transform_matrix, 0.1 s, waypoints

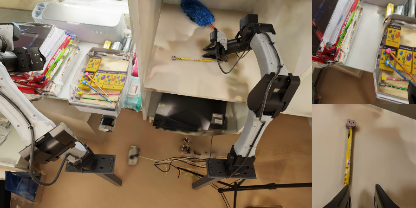R 441 -182 252, 21 82 -54, 95 -5 30, 28. L 239 454 384, 69 10 -71, 14 -99 0, 98. Camera -161 29 825, 50 0 -87, 3 -100 2
right matrix: -0.215 0.954 0.209 0.441 0.574 -0.050 0.817 -0.182 0.790 0.296 -0.537 0.252; gripper: 0.028
left matrix: 0.707 0.143 0.693 0.239 0.104 -0.990 0.098 0.454 0.700 0.003 -0.714 0.384; gripper: 0.098

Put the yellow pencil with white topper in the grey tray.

right matrix: -0.212 0.961 0.178 0.431 0.536 -0.038 0.844 -0.175 0.817 0.274 -0.507 0.258; gripper: 0.029
left matrix: 0.708 0.137 0.693 0.239 0.103 -0.991 0.090 0.454 0.698 0.008 -0.716 0.384
